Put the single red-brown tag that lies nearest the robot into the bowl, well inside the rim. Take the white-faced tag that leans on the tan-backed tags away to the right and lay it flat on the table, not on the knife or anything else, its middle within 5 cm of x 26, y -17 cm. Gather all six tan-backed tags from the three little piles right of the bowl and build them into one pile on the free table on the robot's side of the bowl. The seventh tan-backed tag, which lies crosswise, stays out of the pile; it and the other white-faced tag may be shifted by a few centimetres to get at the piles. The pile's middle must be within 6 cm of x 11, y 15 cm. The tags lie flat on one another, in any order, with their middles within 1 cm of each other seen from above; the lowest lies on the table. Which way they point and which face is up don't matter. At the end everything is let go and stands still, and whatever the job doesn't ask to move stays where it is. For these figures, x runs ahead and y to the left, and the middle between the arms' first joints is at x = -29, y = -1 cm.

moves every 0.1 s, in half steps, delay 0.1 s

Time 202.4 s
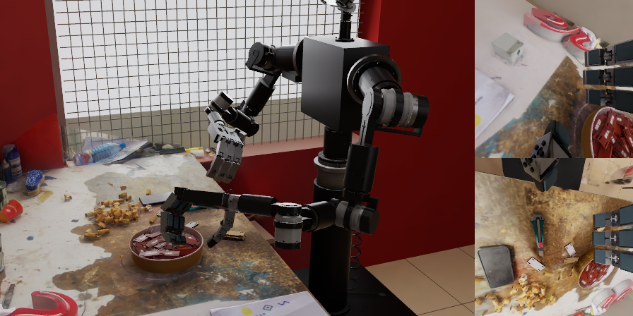C520 R489688721467594499535513593091e513678830 L473686582488592462403482487058e573674605

hold
hold
hold
hold
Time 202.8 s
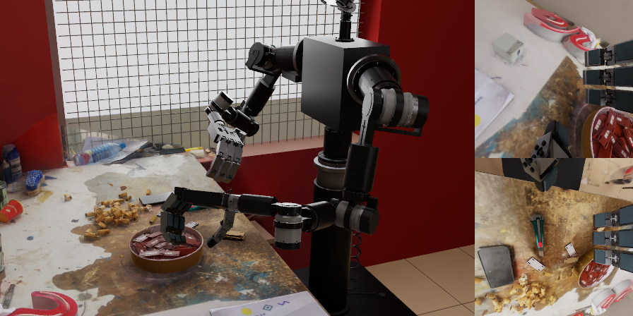C520 R489688721467594499535513593091e513678830 L473686582488592462403482487058e573674605

done
